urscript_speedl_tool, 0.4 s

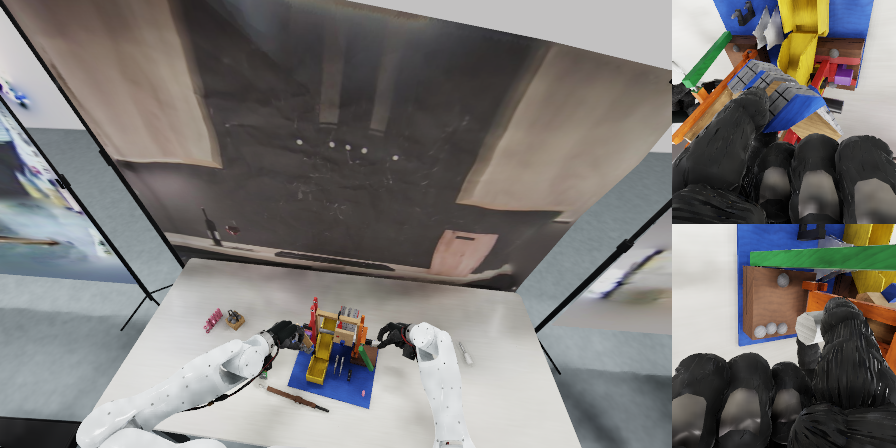R 170 1119 503, -89 42 -18, -20 -72 -67, 15, tips 0 -126 181, -7 -160 180, -4 -125 121, 9 -127 111, 20 -126 101. L -98 1021 456, 80 59 -16, -2 28 96, 0, tips 12 134 178, 3 155 177, 1 125 124, 13 124 111, 23 124 101. Camera 1274, 1 71 71, 100 -1 0

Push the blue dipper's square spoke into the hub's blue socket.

speedl(in_tool([0.000, 0.000, 0.000, 0.00, 0.00, 0.00]), a=5) # right
rq_move(255) # right
set_thumb([0.000, 0.000, 0.000]) # right
set_index([0.000, 0.000, 0.000]) # right
set_middle([0.000, 0.000, 0.000]) # right
set_ring([0.000, 0.000, 0.000]) # right
set_little([0.000, 0.000, 0.000]) # right
speedl(in_tool([-0.015, -0.042, 0.108, 0.21, -0.44, 0.09]), a=5) # left
rq_move(255) # left
set_thumb([0.000, 0.000, 0.000]) # left
set_index([0.000, 0.000, 0.000]) # left
set_middle([0.000, 0.000, 0.000]) # left
set_ring([0.000, 0.000, 0.000]) # left
set_little([0.000, 0.000, 0.000]) # left
